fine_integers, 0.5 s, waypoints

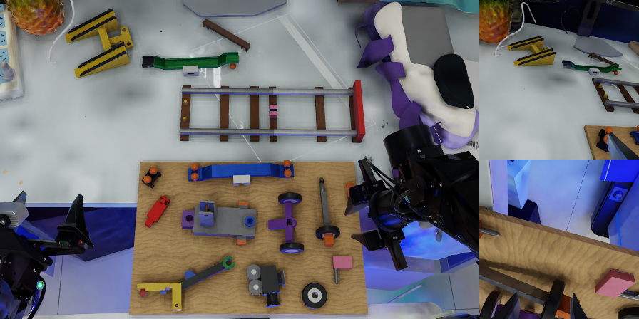R 202 -201 50, 4 33 -94, -96 -24 -12, 30. L 234 263 128, 96 -19 -19, -15 -96 22, 88. Camera -5 -2 855, 37 -2 -93, -4 -100 1
20198,-20140,4969,-22583,17299,2483,2987,23438,26256,12839,22382,387,17989,8780

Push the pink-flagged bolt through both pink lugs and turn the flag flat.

16195,-20621,4351,-20536,19220,3784,3098,23438,26257,12842,22383,386,17990,8780
